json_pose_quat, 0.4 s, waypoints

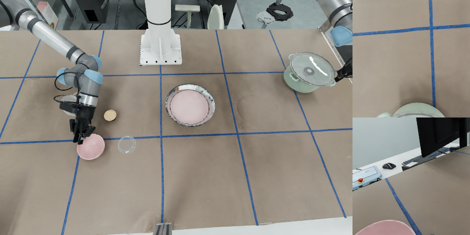R 621 -387 66, 83 -30 -46, -43 -88 -20, 26. L 446 834 234, -6 9 -99, -6 -99 -9, 87. Camera 857 24 807, -41 6 -91, 6 100 3
{"right": {"position": [0.621, -0.387, 0.066], "rotation": [0.031, 0.819, -0.245, 0.519], "gripper": 0.026}, "left": {"position": [0.446, 0.834, 0.234], "rotation": [0.046, -0.998, 0.028, 0.030], "gripper": 0.087}}

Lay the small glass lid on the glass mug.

{"right": {"position": [0.612, -0.387, 0.101], "rotation": [0.030, 0.819, -0.244, 0.519], "gripper": 0.028}}
